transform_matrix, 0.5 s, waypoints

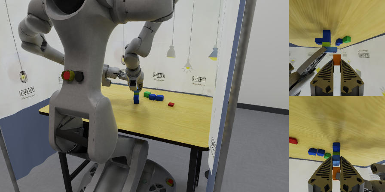R 470 44 96, 61 20 -76, -32 95 0, 32. L 521 76 143, 31 -92 -25, 95 32 -1, 28. Camera -604 -440 529, 86 35 -38, 37 -93 0
right matrix: -0.722 -0.319 0.614 0.470 -0.245 0.948 0.205 0.044 -0.647 -0.002 -0.762 0.096; gripper: 0.032
left matrix: -0.092 0.947 0.307 0.521 0.235 0.320 -0.918 0.076 -0.968 -0.013 -0.252 0.143; gripper: 0.028

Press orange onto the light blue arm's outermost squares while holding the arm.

right matrix: -0.726 -0.319 0.609 0.467 -0.246 0.948 0.203 0.043 -0.642 -0.002 -0.767 0.094; gripper: 0.000
left matrix: -0.093 0.944 0.316 0.522 0.253 0.329 -0.910 0.075 -0.963 -0.005 -0.269 0.136; gripper: 0.000
